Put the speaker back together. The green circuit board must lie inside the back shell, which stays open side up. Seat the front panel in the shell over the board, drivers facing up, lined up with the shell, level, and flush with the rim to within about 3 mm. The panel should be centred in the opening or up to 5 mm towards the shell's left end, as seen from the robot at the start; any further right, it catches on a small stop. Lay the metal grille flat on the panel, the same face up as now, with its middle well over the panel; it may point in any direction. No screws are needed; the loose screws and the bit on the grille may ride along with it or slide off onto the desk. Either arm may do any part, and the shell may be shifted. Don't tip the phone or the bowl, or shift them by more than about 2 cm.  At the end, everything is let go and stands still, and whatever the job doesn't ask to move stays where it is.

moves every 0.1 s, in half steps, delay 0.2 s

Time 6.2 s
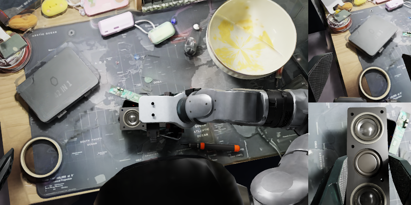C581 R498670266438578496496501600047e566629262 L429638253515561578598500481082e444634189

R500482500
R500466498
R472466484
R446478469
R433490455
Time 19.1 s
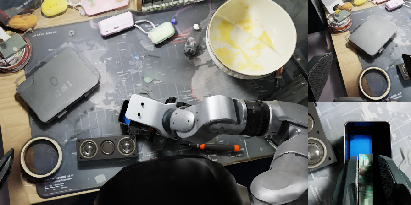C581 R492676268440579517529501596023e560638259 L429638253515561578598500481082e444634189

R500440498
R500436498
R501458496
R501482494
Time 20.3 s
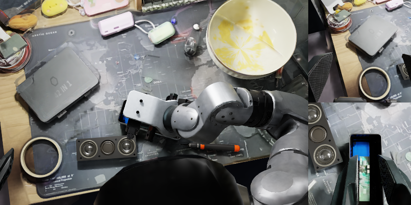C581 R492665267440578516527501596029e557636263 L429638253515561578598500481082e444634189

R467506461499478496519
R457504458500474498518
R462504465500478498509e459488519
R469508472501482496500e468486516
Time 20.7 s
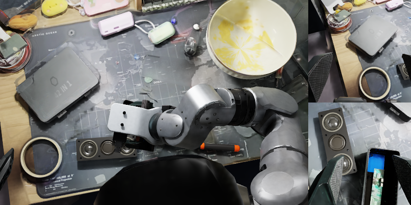C581 R484664261438578507513502599063e549636265 L429638253515561578598500481082e444634189

R469508472498484498500
R466508467498482500500
R473508478500486498500
R481512488500490498500
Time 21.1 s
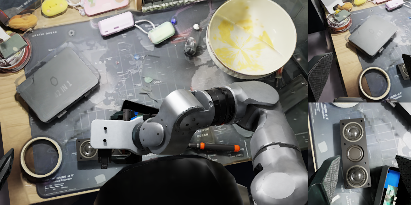C581 R478664254438578499500502600068e542635268 L429638253515561578598500481082e444634189

R489518493
R492520497
R490516497502498500500
R492514497
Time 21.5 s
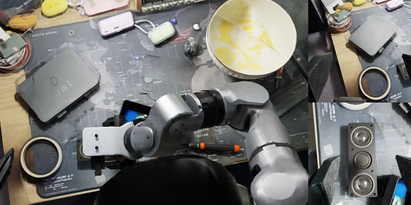C581 R475666252439579495494502600068e539635268 L429638253515561578598500481082e444634189

R492512497500496502500
R493512495
R492512497
R494508499
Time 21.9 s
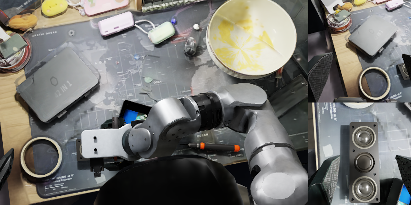C581 R474669251439579494492502600068e538636267 L429638253515561578598500481082e444634189

R494502499
R496500499
hold
hold
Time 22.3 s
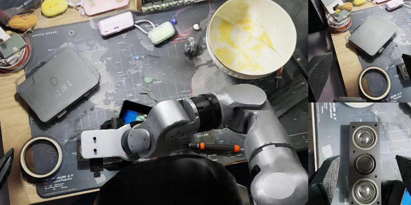C581 R473670251439579493492502600068e539636267 L429638253515561578598500481082e444634189

hold
R496524498502498500500
R496546498504498499500
R496546499
R498536502
R498518500500500500490
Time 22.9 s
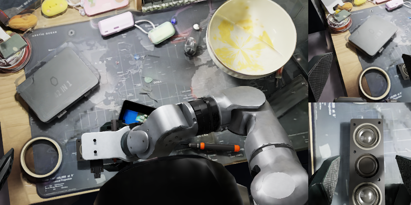C581 R473674251439579494492501600068e539637266 L429638253515561578598500481082e444634189

R500508498500500502490
R500502500500500500494
hold
hold
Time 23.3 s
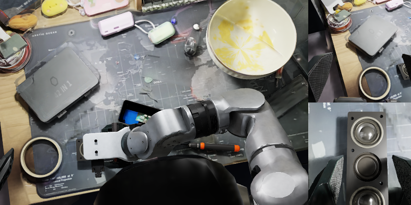C581 R473678251439579494492501600058e539638265 L429638253515561578598500481082e444634189

hold
R500498500500500500473
R500498500500500500473
R500498500500500502485
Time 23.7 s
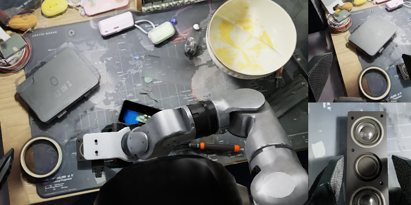C581 R473678251439579494492501600052e539638265 L429638253515561578598500481082e444634189

R500498500500500502485
R498498500500500502485
R498470498
R498442498
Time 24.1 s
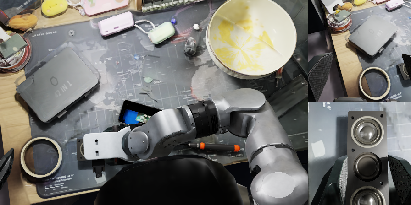C581 R473678251439579494492501600047e539637265 L429638253515561578598500481082e444634189

R498422498
R500420498
R526450515498508498490
R552478533498518498490
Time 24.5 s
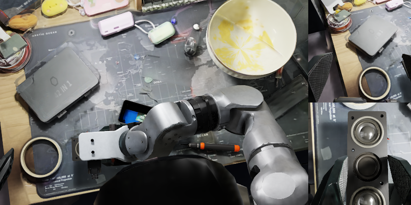C581 R472668251438579495492500600047e538636267 L429638253515561578598500481082e444634189

R552496537498520498490
R550496535500520500490
R553496539498522500490e564482504
R550496537500522500490e560480504
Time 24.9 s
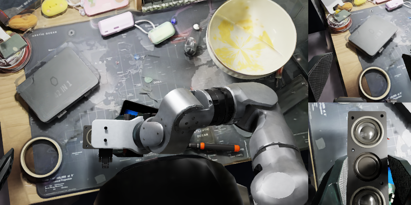C581 R480664256439580501502501600047e543635267 L429638253515561578598500481082e444634189

R541494529498520502490
R535494523496516501490
R539498529498516500490
R529496524498514500490
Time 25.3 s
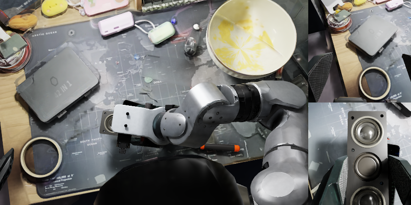C581 R489664263441580508515500599047e553632267 L429638253515561578598500481082e444634189

R518498516500510500490
R514502514500508500490
R515506512500506500490
R514508514500508500490
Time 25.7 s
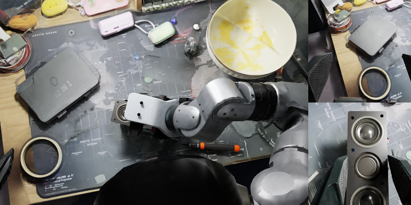C581 R494664266442581512522501598047e559631266 L429638253515561578598500481082e444634189

R512506514500506500490
R511506511500506500490
R511506511
R511506511500506500490
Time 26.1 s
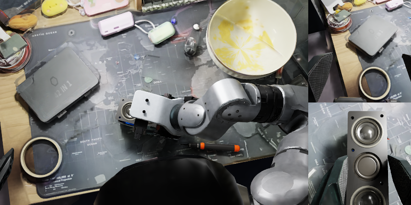C581 R496665267443581513524501597047e561631264 L429638253515561578598500481082e444634189

R511506511
R507504509
R503502506
R501500504
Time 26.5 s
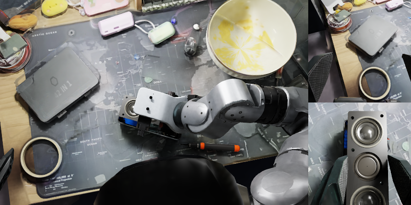C581 R498666269443581514526502596047e563631263 L429638253515561578598500481082e444634189

R504500502
R504500502
R503500504
hold
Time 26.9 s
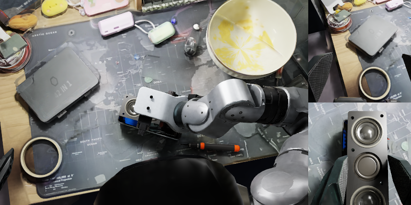C581 R498666269443581515527501596047e563631263 L429638253515561578598500481082e444634189

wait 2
R499504496
R499506492
R497506490
R498506488
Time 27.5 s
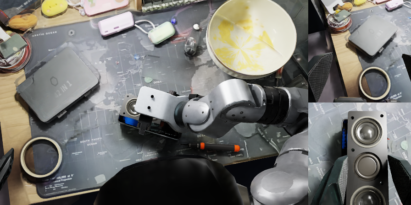C581 R498667269443581515527502596047e563631263 L429638253515561578598500481082e444634189

R496506485500500500490
R498506486
R497504490
R499504492
